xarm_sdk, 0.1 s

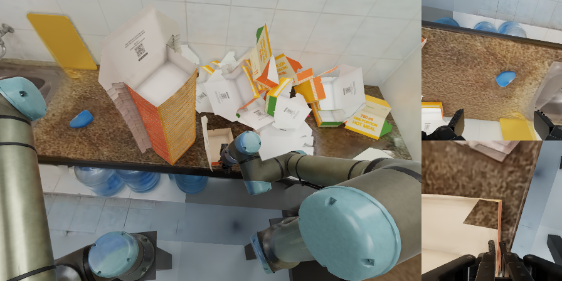R 333 -61 41, 24 17 -96, -97 -3 -25, 7. L 379 530 431, 49 1 -87, 0 100 1, 88. Camera -64 64 914, 50 -9 -86, -10 -99 4
right.set_servo_cartesian([332.8, -60.6, 40.9, -165.3, 8.9, -85.7])
right.set_gripper_position(70)
left.set_servo_cartesian([379.2, 530.2, 431.4, 179.4, 29.5, 179.9])
left.set_gripper_position(850)

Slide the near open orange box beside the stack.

right.set_servo_cartesian([329.6, -62.1, 40.5, -165.3, 8.8, -85.7])
right.set_gripper_position(67)
